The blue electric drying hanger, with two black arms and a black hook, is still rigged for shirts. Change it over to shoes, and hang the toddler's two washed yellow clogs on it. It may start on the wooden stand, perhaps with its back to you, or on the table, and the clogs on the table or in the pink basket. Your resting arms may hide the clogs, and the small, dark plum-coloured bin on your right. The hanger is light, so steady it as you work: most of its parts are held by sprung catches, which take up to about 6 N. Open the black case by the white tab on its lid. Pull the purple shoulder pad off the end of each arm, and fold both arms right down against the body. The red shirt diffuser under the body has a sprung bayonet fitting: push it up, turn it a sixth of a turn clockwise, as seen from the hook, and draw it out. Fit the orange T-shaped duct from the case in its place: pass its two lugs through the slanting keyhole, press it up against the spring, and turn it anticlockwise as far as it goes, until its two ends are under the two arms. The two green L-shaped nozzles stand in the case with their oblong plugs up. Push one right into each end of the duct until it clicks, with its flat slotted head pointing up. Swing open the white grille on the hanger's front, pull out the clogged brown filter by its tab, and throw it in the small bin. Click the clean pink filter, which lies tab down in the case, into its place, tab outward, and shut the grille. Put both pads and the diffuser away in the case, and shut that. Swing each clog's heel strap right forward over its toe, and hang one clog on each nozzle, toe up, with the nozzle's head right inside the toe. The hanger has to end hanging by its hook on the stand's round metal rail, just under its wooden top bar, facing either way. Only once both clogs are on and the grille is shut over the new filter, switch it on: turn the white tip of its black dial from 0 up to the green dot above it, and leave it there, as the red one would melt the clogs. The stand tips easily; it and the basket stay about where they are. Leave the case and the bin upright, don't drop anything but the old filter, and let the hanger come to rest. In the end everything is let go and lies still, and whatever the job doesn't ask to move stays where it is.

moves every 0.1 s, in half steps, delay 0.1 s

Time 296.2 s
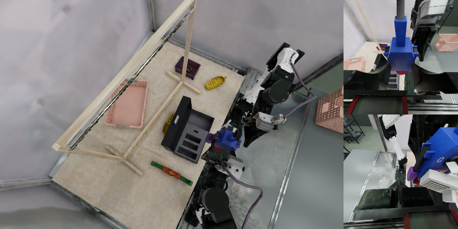C572 R565657276464523409407504538000 L540649274539508592592499461062

R491470581494510510500
R484472577491506511500
R482480557492504510500
R483480544491500513500
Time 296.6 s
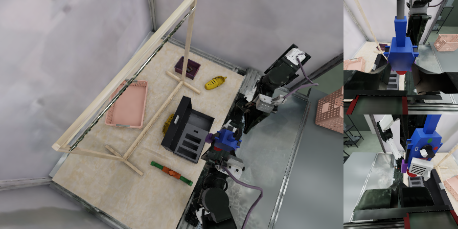C572 R563653287460518410409505542000 L540649274539508592592499461062

R486484531491496513500
R477484531489498513500
R474488526491502513500
R482484517491500513500
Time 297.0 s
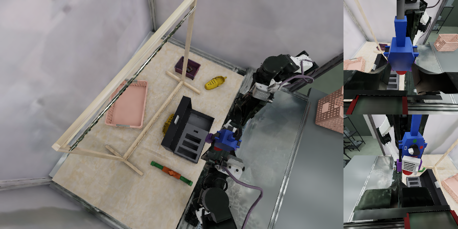C572 R561651294461512409409506540000 L540649274539508592592499461062

R483482515491500513500
R480482518491504513500
R475484521493508512500
R479488516494506510500
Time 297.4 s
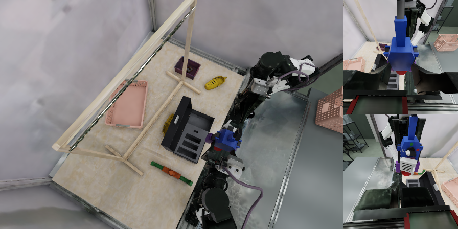C572 R560649295463507407407505537000 L540649274539508592592499461062

R479490516494508508500
R478492518493508506500
R478496516495510505500
R479496514497510505500
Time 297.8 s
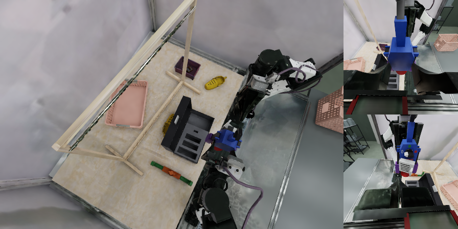C572 R559648297465504407407504536000 L540649274539508592592499461062

R484496509499510504500
R481500507499512504500
R478500510501514504500
R476498511501516504500
